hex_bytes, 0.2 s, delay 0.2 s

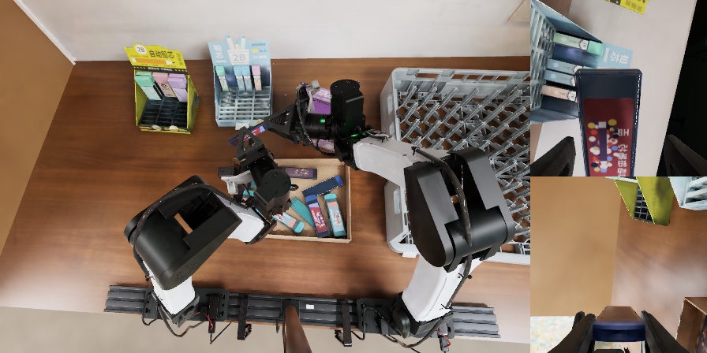R -27 586 371, -95 21 24, 23 97 8, 30. L -83 598 340, -38 1 93, -24 -97 -9, 53. Camera 750, -7 93 37, 100 7 0

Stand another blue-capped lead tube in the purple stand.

84C7FE7D58038047F8C358178037A17FF8008056E7
